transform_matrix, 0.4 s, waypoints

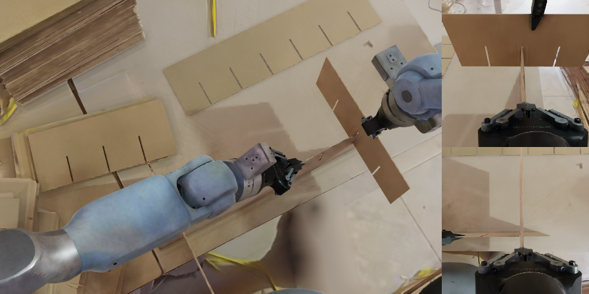R 330 -387 186, 11 0 -99, 0 -100 0, 2. L 349 -256 118, 0 -71 -70, -100 0 0, 2. Camera 122 49 1292, 27 -14 -95, -47 -88 0
right matrix: 0.994 -0.005 0.111 0.330 -0.005 -1.000 0.003 -0.387 0.111 -0.004 -0.994 0.186; gripper: 0.002
left matrix: 0.000 -1.000 0.002 0.349 -0.699 -0.001 -0.715 -0.256 0.715 -0.001 -0.699 0.118; gripper: 0.002

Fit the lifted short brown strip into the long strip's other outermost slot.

right matrix: 0.994 -0.006 0.107 0.329 -0.006 -1.000 0.006 -0.386 0.107 -0.007 -0.994 0.149; gripper: 0.000
left matrix: -0.001 -1.000 0.001 0.349 -0.699 0.000 -0.715 -0.256 0.715 -0.001 -0.699 0.118; gripper: 0.000
